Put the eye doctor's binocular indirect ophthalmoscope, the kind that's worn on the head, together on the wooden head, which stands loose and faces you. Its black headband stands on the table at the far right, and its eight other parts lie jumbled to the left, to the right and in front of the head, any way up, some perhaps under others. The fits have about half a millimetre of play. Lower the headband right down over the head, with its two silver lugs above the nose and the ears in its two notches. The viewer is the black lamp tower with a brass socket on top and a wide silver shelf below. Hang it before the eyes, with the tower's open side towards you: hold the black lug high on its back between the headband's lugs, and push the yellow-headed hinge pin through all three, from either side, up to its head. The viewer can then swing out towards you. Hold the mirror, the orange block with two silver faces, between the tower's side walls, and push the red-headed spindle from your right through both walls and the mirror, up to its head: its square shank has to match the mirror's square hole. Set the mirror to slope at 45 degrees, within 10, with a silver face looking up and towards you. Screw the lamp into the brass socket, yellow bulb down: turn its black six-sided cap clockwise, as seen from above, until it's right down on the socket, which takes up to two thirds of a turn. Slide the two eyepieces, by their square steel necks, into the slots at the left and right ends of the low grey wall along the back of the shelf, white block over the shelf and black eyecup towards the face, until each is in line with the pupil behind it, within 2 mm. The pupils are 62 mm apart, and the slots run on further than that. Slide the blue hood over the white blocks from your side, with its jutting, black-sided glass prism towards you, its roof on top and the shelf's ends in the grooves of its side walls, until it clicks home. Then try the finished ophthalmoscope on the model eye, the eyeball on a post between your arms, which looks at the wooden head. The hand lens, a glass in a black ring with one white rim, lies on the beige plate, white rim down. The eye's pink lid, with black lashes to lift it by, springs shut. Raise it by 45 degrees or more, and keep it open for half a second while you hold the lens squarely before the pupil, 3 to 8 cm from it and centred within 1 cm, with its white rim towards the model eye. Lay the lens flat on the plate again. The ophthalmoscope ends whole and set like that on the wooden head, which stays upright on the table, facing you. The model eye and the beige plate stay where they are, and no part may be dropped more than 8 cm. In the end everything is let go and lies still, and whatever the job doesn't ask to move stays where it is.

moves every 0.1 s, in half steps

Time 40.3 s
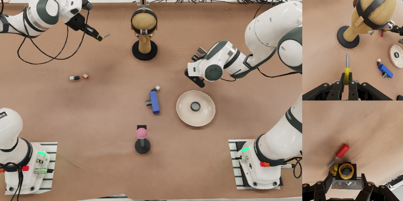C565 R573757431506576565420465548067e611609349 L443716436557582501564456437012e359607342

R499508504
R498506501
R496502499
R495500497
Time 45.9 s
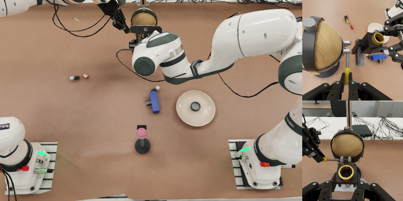C565 R499702426500559581600499500044e598608336 L477707440551583477499474404012e368626366

R478520515494502501490 L497498495
R479518512494502501490 L497498495
R479518510494500501490 L497500495
R479518510494500501490 L497502495
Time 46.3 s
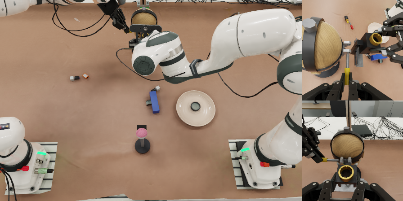C565 R498702426501559581600500500044e598608336 L477706440550583477498474403012e368626365

R480518508494500501490 L497502495
R482518508494500501490 L499502498
R485514505
R489508502
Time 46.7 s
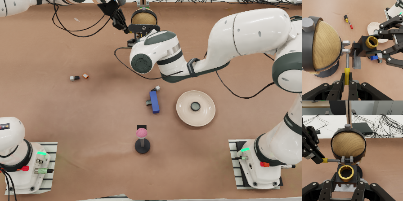C565 R497704428501561579600500499044e596610338 L477707440550583477498474404012e368626365

R492502498
R497496495
R501494496
R503494497
